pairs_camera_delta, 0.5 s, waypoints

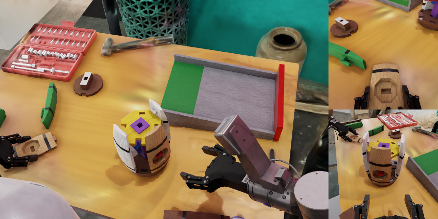R 68 110 675, -65 -11 75, 63 -64 45, 68. L -354 102 863, 78 -7 62, 51 65 -57, 61. Camera 725, -8 -62 -78

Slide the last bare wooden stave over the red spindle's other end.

R: position x=+0 y=+0 z=+0 rotation rx=+0.1 ry=+0.0 rz=+0.0 grip=+1 | L: position x=+0 y=-3 z=-3 rotation rx=+0.1 ry=+0.0 rz=+0.1 grip=-41
